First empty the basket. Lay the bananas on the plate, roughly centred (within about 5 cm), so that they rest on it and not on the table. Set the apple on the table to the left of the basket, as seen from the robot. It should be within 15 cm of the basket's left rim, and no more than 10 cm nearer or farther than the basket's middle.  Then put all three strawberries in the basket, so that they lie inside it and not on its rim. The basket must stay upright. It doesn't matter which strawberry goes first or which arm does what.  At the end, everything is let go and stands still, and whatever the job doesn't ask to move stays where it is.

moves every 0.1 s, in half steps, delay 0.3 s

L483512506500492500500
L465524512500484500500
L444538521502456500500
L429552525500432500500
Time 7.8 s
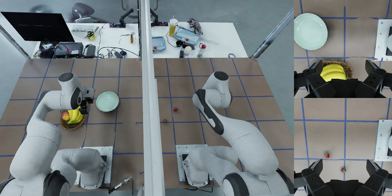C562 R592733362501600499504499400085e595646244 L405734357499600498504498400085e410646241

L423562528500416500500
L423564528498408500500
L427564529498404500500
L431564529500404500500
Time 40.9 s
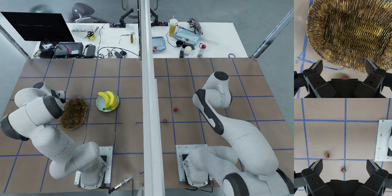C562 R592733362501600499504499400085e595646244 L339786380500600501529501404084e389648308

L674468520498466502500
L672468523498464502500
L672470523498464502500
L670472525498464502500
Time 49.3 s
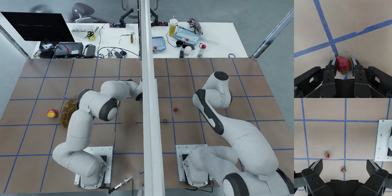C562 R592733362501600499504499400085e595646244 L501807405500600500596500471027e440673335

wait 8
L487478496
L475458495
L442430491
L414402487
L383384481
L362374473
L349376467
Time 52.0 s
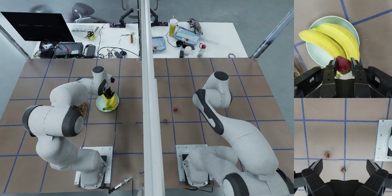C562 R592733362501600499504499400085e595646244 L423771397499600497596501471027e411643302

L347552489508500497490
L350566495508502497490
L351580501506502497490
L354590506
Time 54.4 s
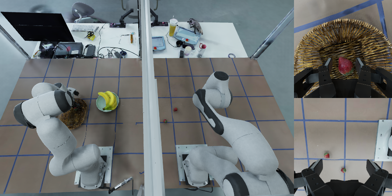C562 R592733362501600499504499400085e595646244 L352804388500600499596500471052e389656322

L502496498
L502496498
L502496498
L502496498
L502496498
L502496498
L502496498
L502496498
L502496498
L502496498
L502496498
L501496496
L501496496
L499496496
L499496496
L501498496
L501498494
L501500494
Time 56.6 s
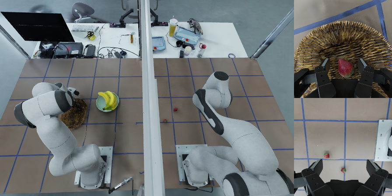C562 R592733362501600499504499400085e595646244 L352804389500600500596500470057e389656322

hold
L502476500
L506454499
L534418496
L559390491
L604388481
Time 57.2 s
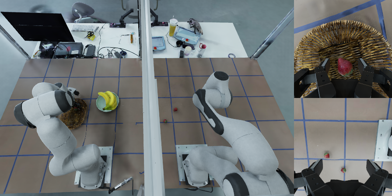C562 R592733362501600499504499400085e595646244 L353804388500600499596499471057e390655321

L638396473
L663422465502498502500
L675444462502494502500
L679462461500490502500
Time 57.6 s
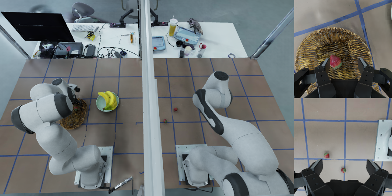C562 R592733362501600499504499400085e595646244 L362790389501600499596499472057e396648312

L677472464501486504500
L673480468501486504500
L672484472501484504500
L670490474502484504500
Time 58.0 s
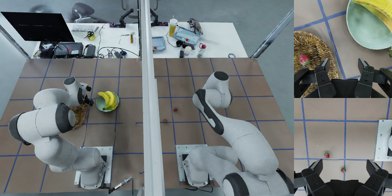C562 R592733362501600499504499400085e595646244 L389781384501600499597498476057e405642299

L670494474502484502500
L670498476502484502500
L673500478502484502500
L675502480502482500500
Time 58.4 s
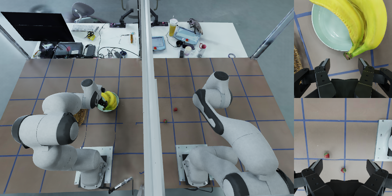C562 R592733362501600499504499400085e595646244 L416779379501600499599499486057e410640292

L677506484502482500500
L680508489502482500500
L685514495502484500500
L689522498500484500500
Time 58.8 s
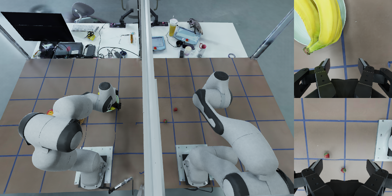C562 R592733362501600499504499400085e595646244 L442779373500600499600500495057e415640291

L693528500498484498500
L695534500496484499500
L697536499496482499500
L699538499496482499500
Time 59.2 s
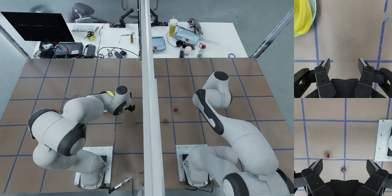C562 R592733362501600499504499400085e595646244 L468778369499600502600501505057e420641292

L701540499496482499500
L701544499496486499500
L701548499496488499500
L695556500496492499500
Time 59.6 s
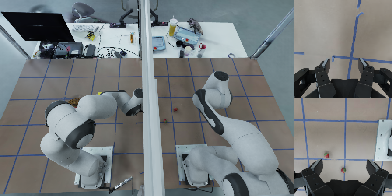C562 R592733362501600499504499400085e595646244 L492779365499600502599501514057e427644300

L690564502496494499500
L664574507
L643582512
L601584519
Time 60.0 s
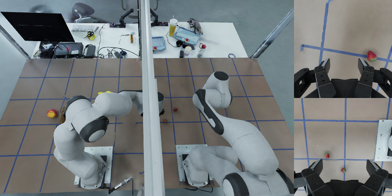C562 R592733362501600499504499400085e595646244 L522783360500600501598500521057e440653310

L569582523
L541562525
L525542525
L519524524
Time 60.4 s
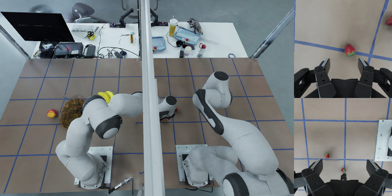C562 R592733362501600499504499400085e595646244 L541791358500600499598501522057e451663315

L517514520
L514512516
L511512509
L506510503
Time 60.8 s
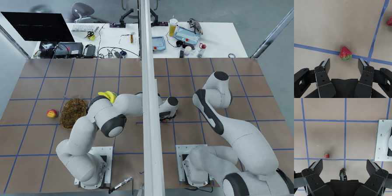C562 R592733362501600499504499400085e595646244 L543796359499600499597501522057e455667318

L502508500
hold
hold
L500494498
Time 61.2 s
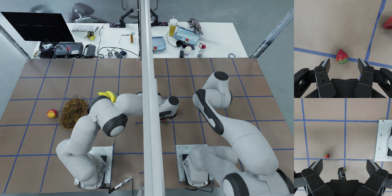C562 R592733362501600499504499400085e595646244 L545798361499600500597501522057e456669319

L500494498
L500494498
L498496498
L498496498
L498496498
L498496498
L498496498
L496496499
L496496499
L496498499
L496498499
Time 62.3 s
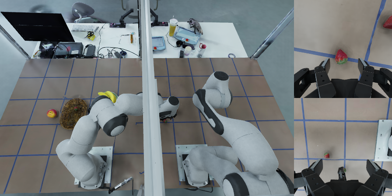C562 R592733362501600499504499400085e595646244 L545798361500600499597500522057e456670320

L496498497
L496498497
L496498497
hold
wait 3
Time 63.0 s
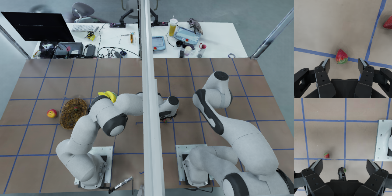C562 R592733362501600499504499400085e595646244 L545798361500600499597500522057e456670320

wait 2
L498518502
L496536501
L494546501
L496554502
L499552506
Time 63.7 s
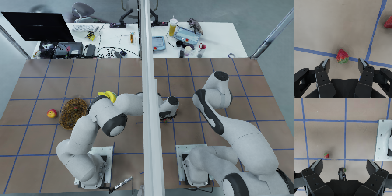C562 R592733362501600499504499400085e595646244 L544798361500600499597500522057e456669319

L503548508
L505540509
L505534509
L507526509502500502479
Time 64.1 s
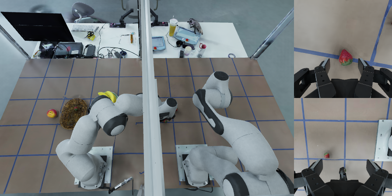C562 R592733362501600499504499400085e595646244 L543802360500600499598500522057e456670320

L507522511502500502479
L509518511502500502480
L509518509
L509518509
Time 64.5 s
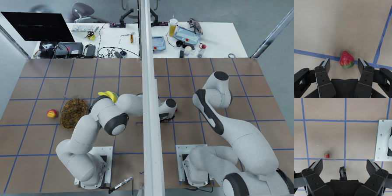C562 R592733362501600499504499400085e595646244 L542805360500600499598500522048e456672321

L509518509
L509516509
L511514509
L511508505
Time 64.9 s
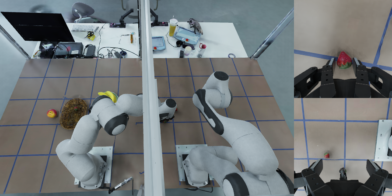C562 R592733362501600499504499400085e595646244 L542805360500600499598500522036e457672321

L508504503
L504498501
L500496502500500500464
L496496501500500500464
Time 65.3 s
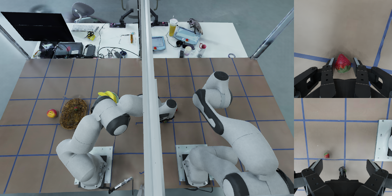C562 R592733362501600499504499400085e595646244 L543808361499600499598501522036e458674321

L494496501500500500466
L494498499500500500473
L494498497500500500473
L494498497500500500474
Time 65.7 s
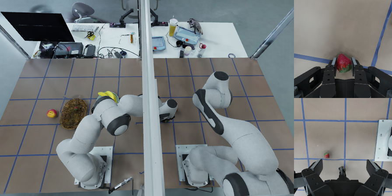C562 R592733362501600499504499400085e595646244 L544808361500600500598500522027e459674321

L494498497
L494498497
L494498497
L494498497
L494498497
L494498497
L494498497
L496498499
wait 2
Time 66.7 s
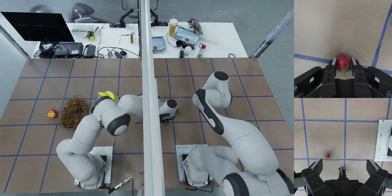C562 R592733362501600499504499400085e595646244 L544808361500600500598500522026e459674321

hold
L502498502
L502498502
L502498502
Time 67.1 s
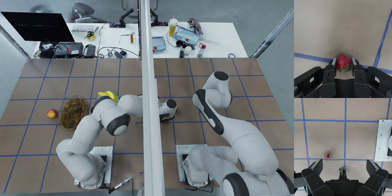C562 R592733362501600499504499400085e595646244 L543808361500600500598500522026e458674321

L504498501
L504498501
L504498499
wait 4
L486482500
L470466500
L423454498
L380448495
L338448490
L313452485
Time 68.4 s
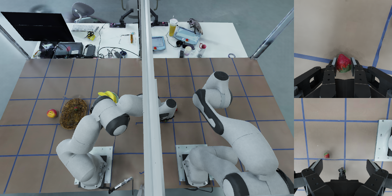C562 R592733362501600499504499400085e595646244 L542806362500600501597500523026e457671320

L300458479
L297462475
L301466475
L305468476
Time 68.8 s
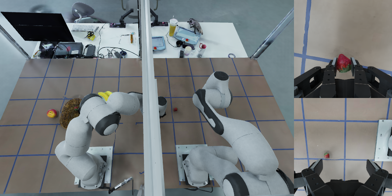C562 R592733362501600499504499400085e595646244 L522800363499600502597501523026e446661317

L310468478
L312470479
L314470481
L315470485
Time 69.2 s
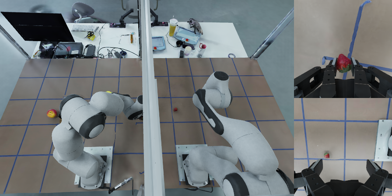C562 R592733362501600499504499400085e595646244 L492796362499600500597501523026e433650310

L315470489
L315472491
L316474493
L316476493
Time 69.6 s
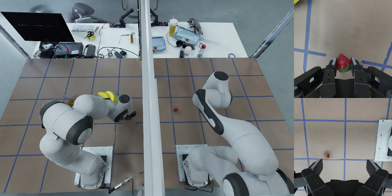C562 R592733362501600499504499400085e595646244 L464793361499600499597502522026e422643300

L318478495
L320478495
L320480496
L320482496
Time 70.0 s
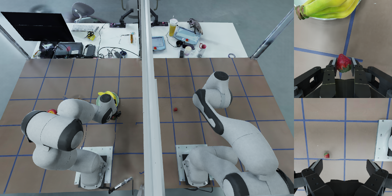C562 R592733362501600499504499400085e595646244 L435791360498600499597502522026e415640291

L318486497
L318488497
L316494499
L317498503
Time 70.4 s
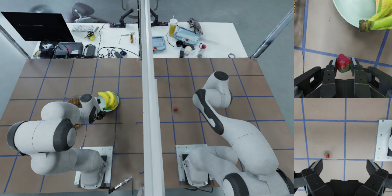C562 R592733362501600499504499400085e595646244 L408789359500600499597501523026e408639286

L317512507
L316528509
L336554511494504501490
L356574512494502501490
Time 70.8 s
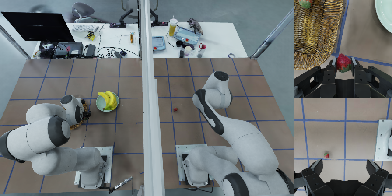C562 R592733362501600499504499400085e595646244 L381788357500600502597499524026e403639286

L395586515494502501490
L423592516494502501490
L452580516494502501490
L470566518
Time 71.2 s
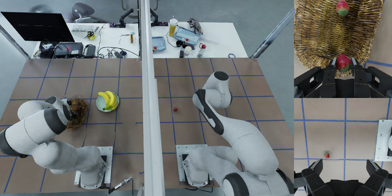C562 R592733362501600499504499400085e595646244 L360790356500600502597499523026e399640291

L482548518
L486534518
L488524516
L486516514
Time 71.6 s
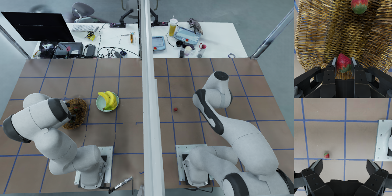C562 R592733362501600499504499400085e595646244 L352800356500600500597500523026e394645305

L486514514
L488514514
L488514514502502500531
L490514513502502500531
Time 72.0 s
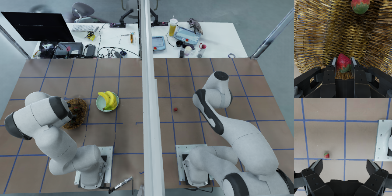C562 R592733362501600499504499400085e595646244 L352802357500600499597501523026e393647309

L489514511500502500531
L491512507500500500522
L495508505500500500510
hold
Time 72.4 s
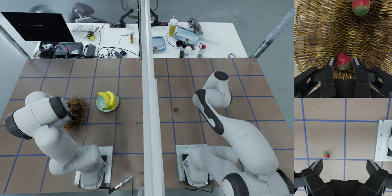C562 R592733362501600499504499400085e595646244 L351803358500600500597500522041e393647309

hold
L502494498
L502494498
L502494498
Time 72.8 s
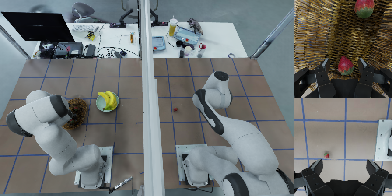C562 R592733362501600499504499400085e595646244 L350805359500600500598500522057e392649312

L502494498
L502494498
L504494498
L504494498
L504494498
L504494498
L504494498
L504494498
L504496498
L504498498
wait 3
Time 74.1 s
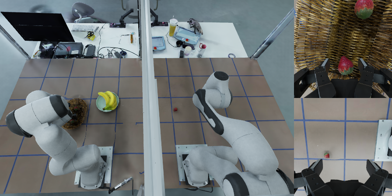C562 R592733362501600499504499400085e595646244 L350804359500600500597500522057e392649311

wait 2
L502478502
L506454501
L537424505
L567398506
L620410511
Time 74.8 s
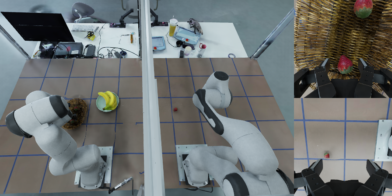C562 R592733362501600499504499400085e595646244 L350803359500600500598500522057e392648310

L659432514500500500500
L681464513500506498500
L689488510500512500500
L685500513500518500500
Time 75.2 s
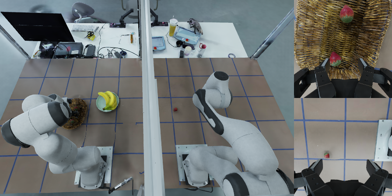C562 R592733362501600499504499400085e595646244 L359792361500600500598500522057e398643299

L679504516500524502500
L676502522502528502500
L677500526504530501500
L679500526506530499500
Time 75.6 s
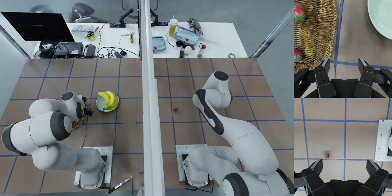C562 R592733362501600499504499400085e595646244 L388789364502600501599498514057e404640291

L679500528506528497500
L681502530504528498500
L682504534504528498500
L684510539504528498500
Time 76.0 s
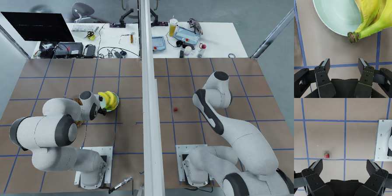C562 R592733362501600499504499400085e595646244 L414789366502600502600498496057e410640291

L687518541502528498500
L691524540500530498500
L691528540500530500500
L691530542500530500500
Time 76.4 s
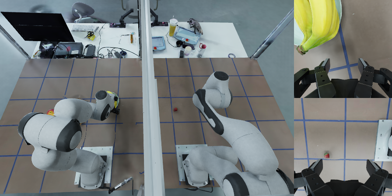C562 R592733362501600499504499400085e595646244 L441786369504600506598498479057e415640292

L691530542500530502500
L691530542498530502500
L689530543498530502500
L691532542500532502500
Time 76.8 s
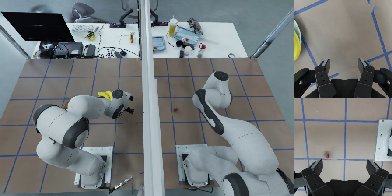C562 R592733362501600499504499400085e595646244 L468785373507599508593496463057e422643299

L689534543500532502500
L691536542500530502500
L691536542502530504500
L691536544502530504500
